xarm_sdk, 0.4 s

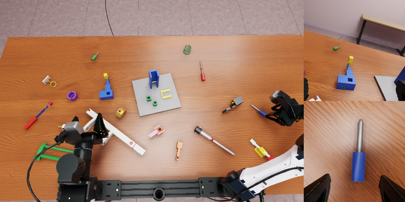R 289 -500 56, 28 29 -92, 68 -73 -2, 51. L 241 252 192, 100 1 -9, 3 -97 25, 91. Camera 58 35 795, 37 -1 -93, -2 -100 1
right.set_servo_cartesian([289.4, -499.9, 56.1, -178.7, -23.7, 42.5])
right.set_gripper_position(473)
left.set_servo_cartesian([241.1, 252.4, 192.4, 109.8, -74.4, 71.6])
left.set_gripper_position(850)

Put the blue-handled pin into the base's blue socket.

right.set_servo_cartesian([298.2, -498.8, 37.8, -179.4, -24.1, 41.3])
right.set_gripper_position(465)
